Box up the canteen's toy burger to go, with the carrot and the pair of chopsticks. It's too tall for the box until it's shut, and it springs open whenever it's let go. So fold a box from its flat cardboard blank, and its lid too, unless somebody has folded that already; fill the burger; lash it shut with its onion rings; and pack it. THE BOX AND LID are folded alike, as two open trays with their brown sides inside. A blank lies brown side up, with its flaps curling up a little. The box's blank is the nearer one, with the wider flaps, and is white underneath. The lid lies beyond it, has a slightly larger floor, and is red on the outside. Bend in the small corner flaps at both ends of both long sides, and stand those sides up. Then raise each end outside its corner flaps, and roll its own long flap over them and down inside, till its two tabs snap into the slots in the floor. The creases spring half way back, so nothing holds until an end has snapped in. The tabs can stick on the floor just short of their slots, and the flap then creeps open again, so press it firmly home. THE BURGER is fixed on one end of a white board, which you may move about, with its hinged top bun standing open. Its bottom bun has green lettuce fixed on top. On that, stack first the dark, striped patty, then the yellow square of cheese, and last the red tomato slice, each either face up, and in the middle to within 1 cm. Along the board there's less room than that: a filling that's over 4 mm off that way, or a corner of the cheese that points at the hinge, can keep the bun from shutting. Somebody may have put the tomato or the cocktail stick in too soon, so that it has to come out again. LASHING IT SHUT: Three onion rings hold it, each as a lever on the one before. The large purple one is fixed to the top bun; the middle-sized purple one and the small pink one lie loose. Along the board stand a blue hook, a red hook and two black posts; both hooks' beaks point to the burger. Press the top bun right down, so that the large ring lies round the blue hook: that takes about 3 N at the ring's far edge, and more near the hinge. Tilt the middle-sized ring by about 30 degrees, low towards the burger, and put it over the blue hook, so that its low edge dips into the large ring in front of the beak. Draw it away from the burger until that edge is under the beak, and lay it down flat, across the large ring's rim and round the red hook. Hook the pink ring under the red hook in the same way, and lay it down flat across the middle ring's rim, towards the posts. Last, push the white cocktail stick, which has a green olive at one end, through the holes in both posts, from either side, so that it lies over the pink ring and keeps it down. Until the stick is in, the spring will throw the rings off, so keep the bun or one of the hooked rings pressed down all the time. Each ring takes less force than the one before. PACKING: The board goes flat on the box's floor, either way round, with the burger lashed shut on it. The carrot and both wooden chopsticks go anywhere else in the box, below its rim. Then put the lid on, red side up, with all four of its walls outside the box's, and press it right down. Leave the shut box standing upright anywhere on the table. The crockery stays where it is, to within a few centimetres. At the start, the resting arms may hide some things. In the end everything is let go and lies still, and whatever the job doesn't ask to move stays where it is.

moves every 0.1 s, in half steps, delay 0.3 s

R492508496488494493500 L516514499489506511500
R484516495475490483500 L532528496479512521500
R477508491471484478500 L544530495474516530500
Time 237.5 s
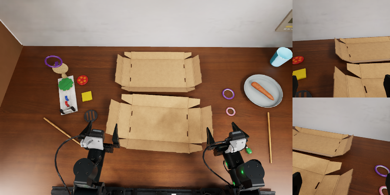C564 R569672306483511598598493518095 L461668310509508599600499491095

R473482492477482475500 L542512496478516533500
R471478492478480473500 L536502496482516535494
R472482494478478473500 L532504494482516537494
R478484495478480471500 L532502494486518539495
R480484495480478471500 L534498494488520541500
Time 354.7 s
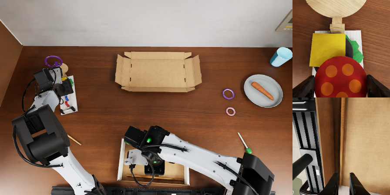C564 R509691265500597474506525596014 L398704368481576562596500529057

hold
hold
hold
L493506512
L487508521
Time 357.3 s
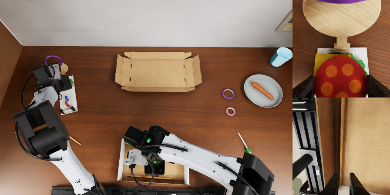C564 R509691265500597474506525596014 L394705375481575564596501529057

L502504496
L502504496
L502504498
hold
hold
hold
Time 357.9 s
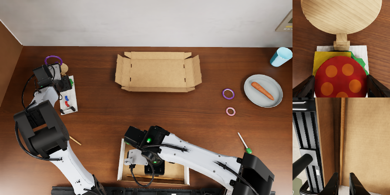C564 R509691265500597474506525596014 L395706374481575563596500529057

L504482496
L506462494
L524458503
L541448516508500504500
L563450522508500504500
L586452531510500503500
L584454533510498503500
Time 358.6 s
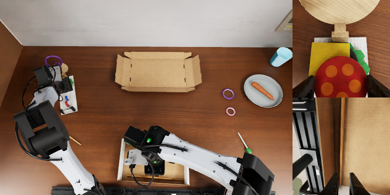C564 R509691265500597474506525596014 L396707372482578560596500529057

L578462532512494503500
L566466528512492503500
L543462522512492503500
L529472520512492503500
L517482519512492503500
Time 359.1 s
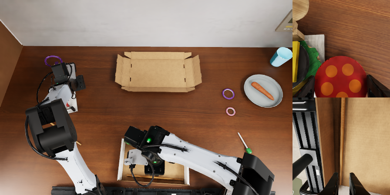C564 R509691265500597474506525596014 L412709375484579559597501525057

L517492517510494501500
L519500513508496500500
L517508511506496500500
L512514507
L512518507
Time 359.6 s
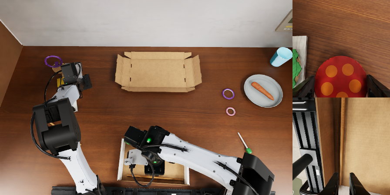C564 R509691265500597474506525596014 L418709378481576562596501527057

L512522505
L512522507
L512520507
L510516507
L510508505
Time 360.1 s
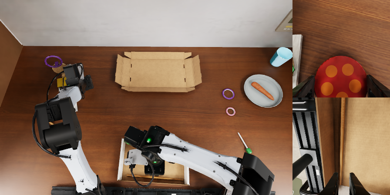C564 R509691265500597474506525596014 L418712378481576563596501528057

L510504507
L510500507
L510500507
L510500507
L508502506
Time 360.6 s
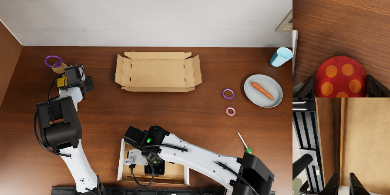C564 R509691265500597474506525596014 L419714378481576562596501528057

L502502502
hold
hold
hold
L500500500500500500519
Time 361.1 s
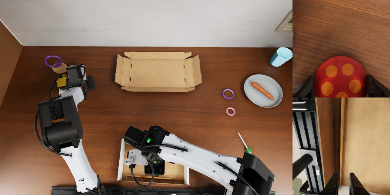C564 R509691265500597474506525596014 L420714379481575563596501529057

L500500500500500500519
L500500500500500500511
hold
hold
hold
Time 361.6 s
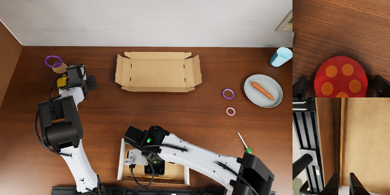C564 R509691265500597474506525596014 L420714379480575563596501529075

L500482498
L502466496
L502448496
L502428498
L498400498506502502508
L494372502512502503508
L476370507516502505505
L459382510518500505500
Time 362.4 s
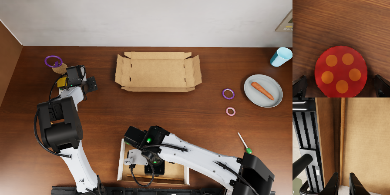C564 R509691265500597474506526596014 L421714374482580557596501529079

L432412504516500505500
L412434495512502503500
L409440493512504503500
L420444499512506505500
L436450504512510505500
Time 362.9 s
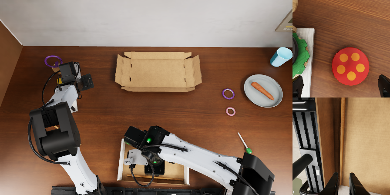C564 R509691265500597474506525596014 L416705373480579558595501531083

L448456505510510503500
L460462508510510503500
L468474508508508504500
L474484507506508502500
L474488507506506502500
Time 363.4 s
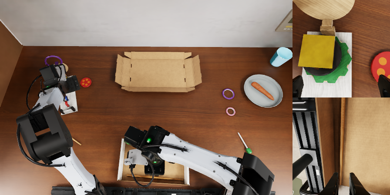C564 R509691265500597474506526596014 L401703369479577560595501532083

L472490508506506502500
L474488509508506504500
L474488509508506504500
L476492507506506502500
L480494503504506502500
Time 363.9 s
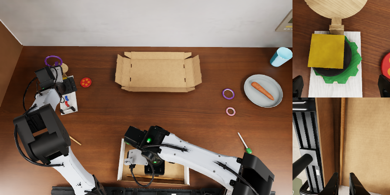C564 R509691265500597474506526596014 L398704369480577560595500532083

L484490505504506502500
L486484507504506502500
L488482509506504502500
L488482509506504502500
L488482509504504502500
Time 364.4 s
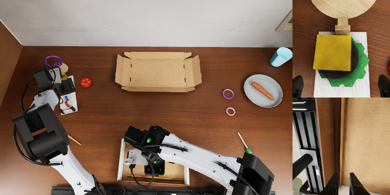C564 R509691265500597474506526596014 L396705368480577561595500531083

L490484507
L492486506
L498494502
hold
hold
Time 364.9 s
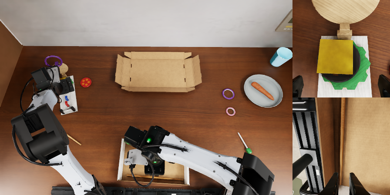C564 R509691265500597474506526596014 L395703370480575563596501530083

hold
L495508514
L488516527
L491518523
L495522518
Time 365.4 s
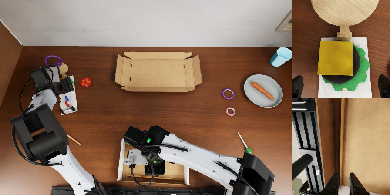C564 R509691265500597474506526596014 L395703370481575563596501529083

L495518518
L493514522
L497514516
L502516508
L504518504
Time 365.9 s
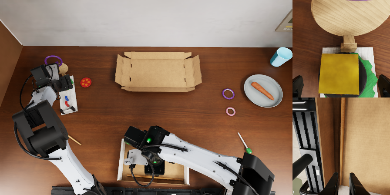C564 R509691265500597474506526596014 L392706375480575563596501529083

L506522502
L506524502
L506524502
L508520500
L508518498
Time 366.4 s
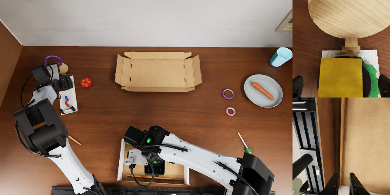C564 R509691265500597474506526596014 L391708376480575563596501529083

L508516498
L508514498
L508514498
L508514496
L508514494
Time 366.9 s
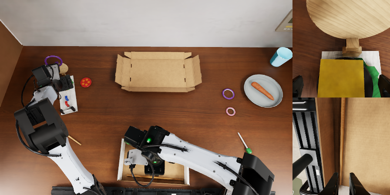C564 R509691265500597474506526596014 L391709377480575563596501529083

L506514494
L504510494
L502504498
hold
hold
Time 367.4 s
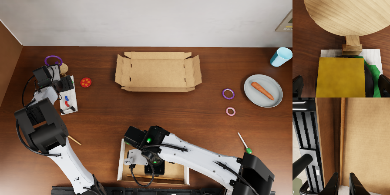C564 R509691265500597474506526596014 L391711376480575563596501529083

hold
L500498500500500500494
L500498500502500500494
L500498500502500500488
L500498500500500500488
L502498500500500500488
L500498500500500500488
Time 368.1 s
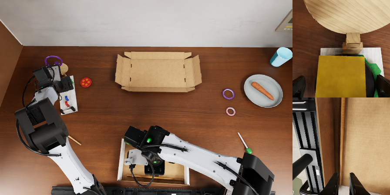C564 R509691265500597474506526596014 L391711376480575563596501529076

L500498500500500500488
L500498500500500500488
L500498500500500500494
L500498500500500500494
L506498498500500500494
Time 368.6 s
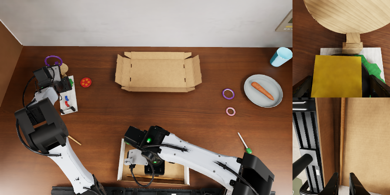C564 R509691265500597474506526596014 L391711376480575563596501529063

L512498495500500500504
L514498495
L520496493
L524496491
L526496491
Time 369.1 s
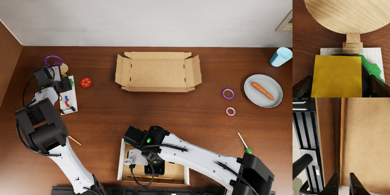C564 R509691265500597474506526596014 L391711376480575563596501529063

L522496493
L518496495
L516496495
L516496497
L516496497
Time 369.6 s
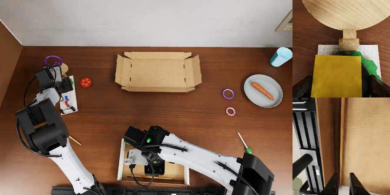C564 R509691265500597474506526596014 L392711375479575563595501530063

L512496497
L508496498
L504496500
L502496500
L500496500
